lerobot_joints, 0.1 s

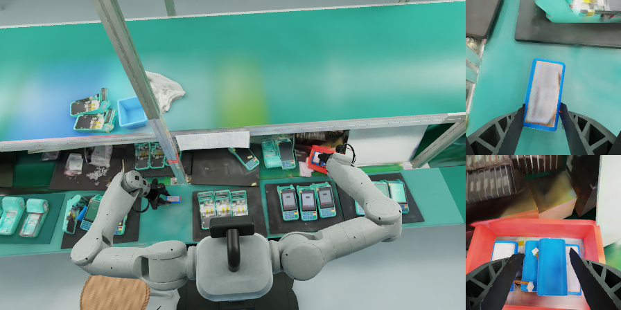R joints -150 16 119 -89 126 14 -27, 497 -516 93, 57 -24 -79, -42 -91 -3, 54. L joints 63 -18 -46 -90 -16 9 -70, 356 293 41, 0 -48 -88, -100 -8 4, 38. Camera -132 -7 1327, 48 -2 -88, -7 -100 -2
{"right_j1.pos": -149.7, "right_j2.pos": 16.1, "right_j3.pos": 118.7, "right_j4.pos": -88.8, "right_j5.pos": 125.6, "right_j6.pos": 13.8, "right_j7.pos": -26.5, "right_grip.pos": 66, "left_j1.pos": 63.3, "left_j2.pos": -18.0, "left_j3.pos": -46.4, "left_j4.pos": -90.1, "left_j5.pos": -16.4, "left_j6.pos": 8.6, "left_j7.pos": -70.4, "left_grip.pos": 46}

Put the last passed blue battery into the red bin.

{"right_j1.pos": -139.4, "right_j2.pos": 2.3, "right_j3.pos": 119.0, "right_j4.pos": -98.8, "right_j5.pos": 117.4, "right_j6.pos": 19.7, "right_j7.pos": -26.1, "right_grip.pos": 83, "left_j1.pos": 63.9, "left_j2.pos": -16.3, "left_j3.pos": -48.4, "left_j4.pos": -93.4, "left_j5.pos": -25.3, "left_j6.pos": 12.4, "left_j7.pos": -72.9, "left_grip.pos": 27}
